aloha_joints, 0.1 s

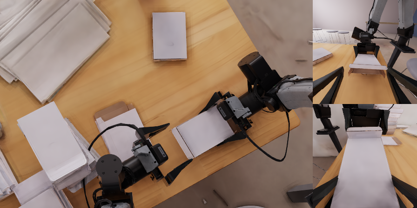R joints 9 120 46 7 -69 -65, 302 -103 15, -1 94 -33, 100 1 0, 86. L joints -24 123 43 64 64 12, 310 3 76, 1 -99 -12, -100 -2 4, 97. Camera 206 120 1264, 17 -11 -98, -52 -86 0
[-0.426, 2.151, 0.756, 1.118, 1.120, 0.207, 0.99, 0.156, 2.091, 0.808, 0.120, -1.209, -1.134, 0.88]

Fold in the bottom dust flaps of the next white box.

[-0.395, 2.111, 0.739, 1.056, 1.171, 0.294, 1.00, 0.154, 2.091, 0.805, 0.138, -1.222, -1.097, 0.85]
